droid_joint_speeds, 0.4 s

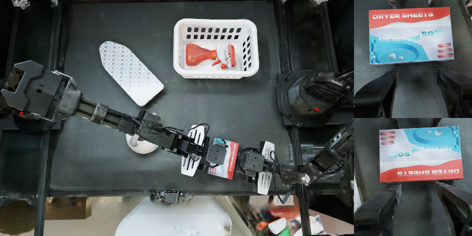R joints 63 7 45 -57 45 124, -221 -221 33, 15 59 -80, 97 -25 -1, 48. L joints -18 39 -10 4 26 -8, -192 -116 25, -16 -55 -82, -97 26 1, 51. Camera -225 -19 806, 20 0 -98, -1 -100 0

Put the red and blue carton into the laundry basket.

[0.00, 0.00, 0.00, 0.00, 0.00, 0.00, 0.22, 0.00, 0.00, 0.02, 0.00, -0.01, 0.00, 0.20]
